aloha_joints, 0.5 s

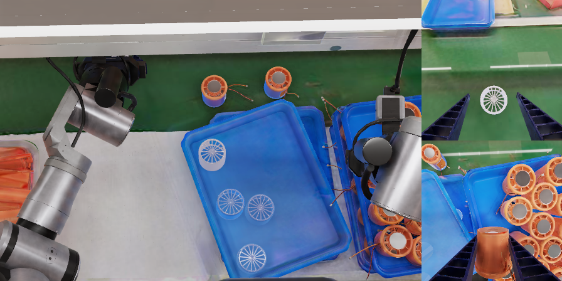R joints -59 -76 49 -128 -66 91 -19, 359 -275 220, 32 -16 -93, -9 -99 13, 47. L joints -47 27 -26 -60 15 44 57, 632 223 90, 75 0 -67, 0 -100 -1, 77. Camera 141 29 1126, 28 -1 -96, -2 -100 0
[-0.816, 0.473, -0.450, -1.052, 0.270, 0.775, 0.999, 0.74, -1.038, -1.319, 0.855, -2.243, -1.147, 1.595, -0.331, 0.45]

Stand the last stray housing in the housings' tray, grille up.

[-0.881, 0.369, -0.471, -0.703, 0.245, 0.525, 1.016, 0.75, -1.283, -1.159, 1.038, -2.062, -1.231, 1.788, -0.783, 0.33]
